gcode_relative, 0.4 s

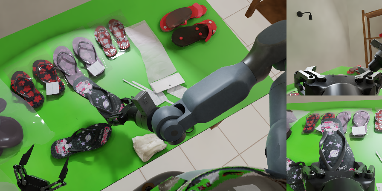R 434 -28 93, 66 33 -67, 28 -94 -18, 85. L 362 190 242, 62 -78 7, -77 -63 -9, 103. Camera 118 37 958, 32 -20 -93, -54 -84 0

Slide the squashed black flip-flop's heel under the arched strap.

T1 G91 G1 X-0.2 Y24.4 Z46.1 A18.1 B-7.6 C4.7 S44.1
T2 G91 G1 X25.4 Y-18.2 Z15.7 A-13.0 B6.2 C-9.0 S103.2
